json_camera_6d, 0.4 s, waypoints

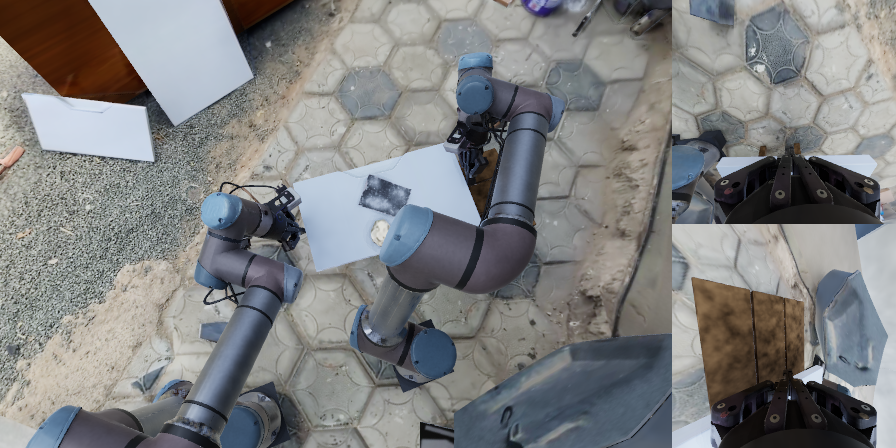R 365 -117 1097, 13 85 52, 20 49 -85, 1. L -95 19 1078, 46 15 88, -23 -93 28, 0. Camera 1343, 0 -32 -95
{"right": {"position": [0.365, -0.117, 1.097], "rotation": [0.972, -0.213, 0.103, 0.198, 0.490, -0.849], "gripper": 0.001}, "left": {"position": [-0.095, 0.019, 1.078], "rotation": [-0.857, 0.332, 0.395, -0.232, -0.932, 0.280], "gripper": 0.000}}

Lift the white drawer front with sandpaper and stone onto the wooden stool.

{"right": {"position": [0.396, -0.116, 1.102], "rotation": [0.976, -0.190, 0.101, 0.184, 0.493, -0.850], "gripper": 0.000}, "left": {"position": [-0.061, 0.007, 1.083], "rotation": [-0.841, 0.311, 0.442, -0.204, -0.940, 0.274], "gripper": 0.000}}
